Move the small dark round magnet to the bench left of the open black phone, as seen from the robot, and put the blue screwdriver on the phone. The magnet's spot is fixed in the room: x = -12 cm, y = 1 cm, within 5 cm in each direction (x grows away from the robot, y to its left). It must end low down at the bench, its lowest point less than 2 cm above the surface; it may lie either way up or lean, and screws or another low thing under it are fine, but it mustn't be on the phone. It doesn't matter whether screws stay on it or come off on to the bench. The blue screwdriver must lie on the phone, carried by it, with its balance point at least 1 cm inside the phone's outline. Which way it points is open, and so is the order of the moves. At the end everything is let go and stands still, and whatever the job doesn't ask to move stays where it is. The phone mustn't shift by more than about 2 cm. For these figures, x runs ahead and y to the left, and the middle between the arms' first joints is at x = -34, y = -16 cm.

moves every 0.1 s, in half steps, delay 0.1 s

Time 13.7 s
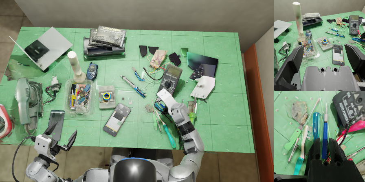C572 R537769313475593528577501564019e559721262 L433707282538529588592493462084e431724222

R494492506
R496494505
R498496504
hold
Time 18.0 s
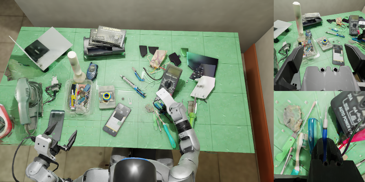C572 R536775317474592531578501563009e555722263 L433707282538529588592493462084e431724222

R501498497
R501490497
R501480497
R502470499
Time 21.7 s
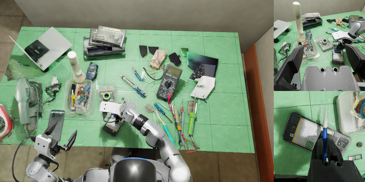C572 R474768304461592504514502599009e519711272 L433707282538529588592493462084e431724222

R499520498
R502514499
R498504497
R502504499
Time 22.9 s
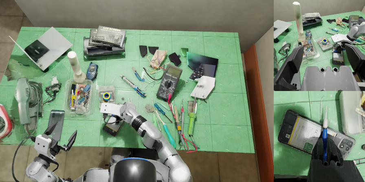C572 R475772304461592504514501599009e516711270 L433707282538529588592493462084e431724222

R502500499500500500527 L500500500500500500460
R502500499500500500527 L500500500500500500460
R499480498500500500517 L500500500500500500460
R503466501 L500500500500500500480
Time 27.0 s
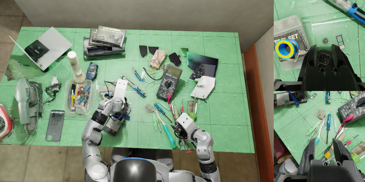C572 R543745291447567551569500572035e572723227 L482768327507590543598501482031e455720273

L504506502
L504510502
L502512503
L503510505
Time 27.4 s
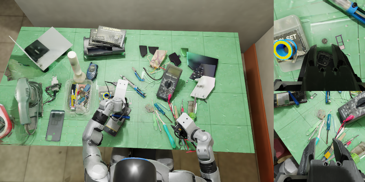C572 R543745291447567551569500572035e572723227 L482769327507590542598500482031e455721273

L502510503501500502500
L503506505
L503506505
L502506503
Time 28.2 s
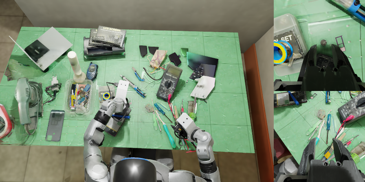C572 R543745291447567551569500572035e572723227 L483772327507590542598501482031e457721273

L499510503
L499510503
L498512501
L498512501
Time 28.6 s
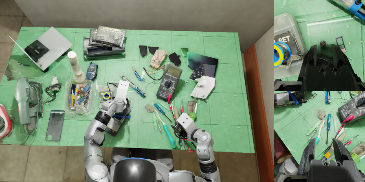C572 R543745291447567551569500572035e572723227 L483774327507590543598501482031e457721273

L498512501
L499514498
L497514499
L499514498
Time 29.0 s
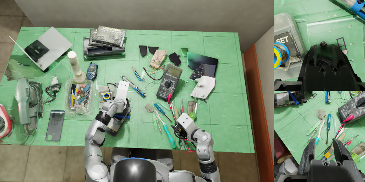C572 R543745291447567551569500572035e572723227 L483775328507590543598500483031e458722273

L497518495
L500500500500500500500
L500500500
hold
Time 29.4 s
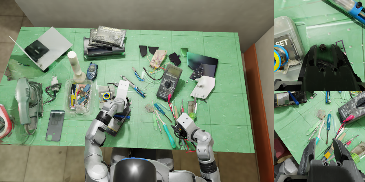C572 R543745291447567551569500572035e572723227 L484775329508589545598500483031e458722273

hold
hold
hold
L499502498500500500477
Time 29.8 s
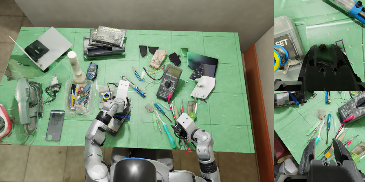C572 R543745291447567551569500572035e572723227 L484775329508589545598500483031e458722273

L499502498500500500477
L497502499500500500489
L497502499500500500495
L497502499500500500495
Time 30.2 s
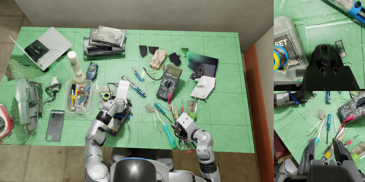C572 R543745291447567551569500572035e572723227 L484775329509589545598499482013e458722273

L497502499501500502495
L499492498
L499480498
L502462499
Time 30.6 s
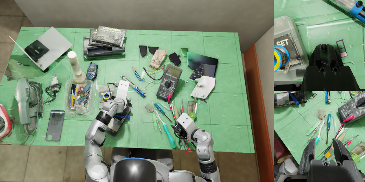C572 R543745291447567551569500572035e572723227 L483775328507589545598501482013e458722273

L508446502
L509458504
L512472505501500495490
L509484507
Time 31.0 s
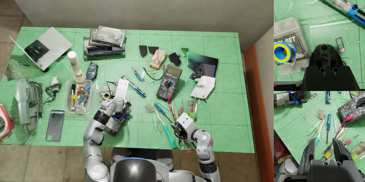C572 R543745291447567551569500572035e572723227 L483770328506590544598502483013e456721274

L509486507
L509488507
L509490507
L508492505
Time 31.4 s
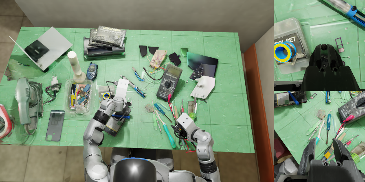C572 R543745291447567551569500572035e572723227 L483769328506590544599501483013e456720274

L505494504
L504496502
L503498501
hold
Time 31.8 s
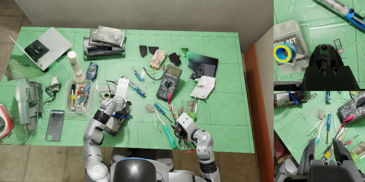C572 R543745291447567551569500572035e572723227 L483768329507589545599501483013e456720274

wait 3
L486488485
L473476470
L455470448
L450464439
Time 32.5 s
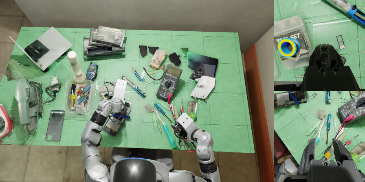C572 R543745291447567551569500572035e572723227 L480766325507589545599501484013e452722271

L434474423500504500490
L425480417
L422488411
L425490412501504497490e436498408
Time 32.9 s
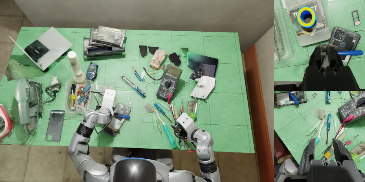C572 R543745291447567551569500572035e572723227 L466763311506590543599502484013e440725259

L439512429e459504415
L452532447
L462546478505500504490
L473552493503500505490
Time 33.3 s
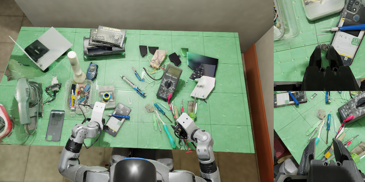C572 R543745291447567551569500572035e572723227 L458767298510590542598497481013e432725245

L483544503503498505490
L485542495
L488526495
L489516493
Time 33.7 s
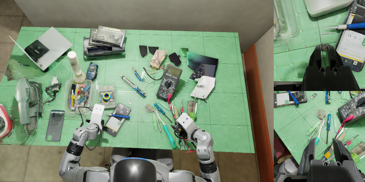C572 R543745291447567551569500572035e572723227 L456773299510589544598499482013e433727242

L490510492
L490508492
L490508492
L490508492
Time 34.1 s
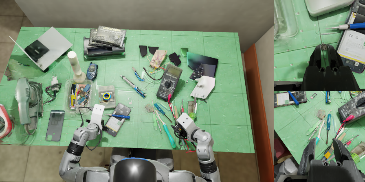C572 R543745291447567551569500572035e572723227 L456774298509589544598499482013e433727242

L492506495
L494504497
L496502498
hold
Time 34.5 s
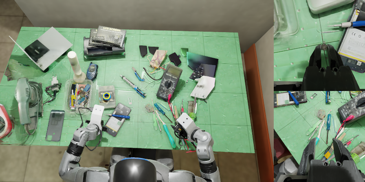C572 R543745291447567551569500572035e572723227 L455774298508590543598500482013e433727242

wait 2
L500500500500500500514
L500500500500500500514
L500488500500500500510
L500474500
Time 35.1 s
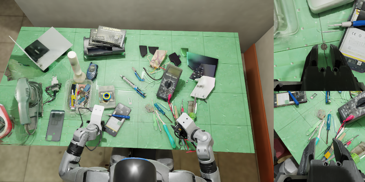C572 R543745291447567551569500572035e572723227 L455775298508590543598500482025e432727241

L499450503512502497500
L499434505524502493500
L494422510533500492500
L495416515538500489500
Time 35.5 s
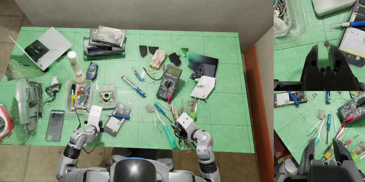C572 R543745291447567551569500572035e572723227 L453767297507587549598502482025e430725239

L494420517534500491500
L490424518531500493500
L493450516520500495500
L497474506510500497500
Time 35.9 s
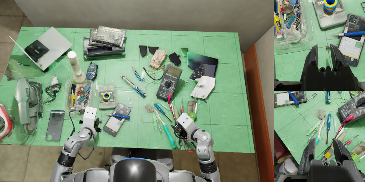C572 R543745291447567551569500572035e572723227 L451755299510576564599501483025e428721233

L500490504
L499496503
hold
hold
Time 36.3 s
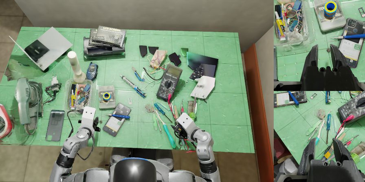C572 R543745291447567551569500572035e572723227 L451753300511574566598501483025e427721232

hold
hold
hold
hold
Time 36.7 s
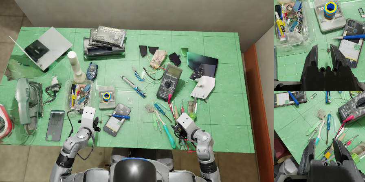C572 R543745291447567551569500572035e572723227 L451753300511574566599501483025e427721232

hold
hold
hold
hold
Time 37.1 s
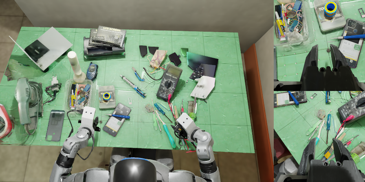C572 R543745291447567551569500572035e572723227 L451753300511574566599500483025e427721232

hold
hold
hold
hold
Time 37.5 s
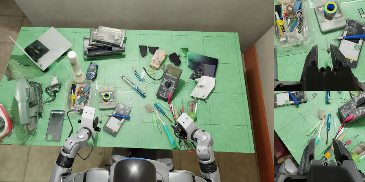C572 R543745291447567551569500572035e572723227 L451753300511574566599500483025e427721232

done
